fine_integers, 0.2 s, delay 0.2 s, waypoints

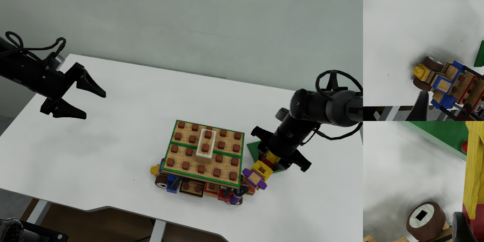R 307 -191 101, -15 9 -98, -54 -84 0, 32. L 312 262 225, 19 -61 -77, 47 -63 62, 73. Camera 21 -22 643, 56 12 -82, 21 -98 0
30708,-19146,10056,-29582,8596,2573,3156,31207,26195,22533,23464,6777,175,7300

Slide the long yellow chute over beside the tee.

30731,-19103,10083,-29650,8558,2554,4086,31220,26238,22536,23460,6771,121,7329
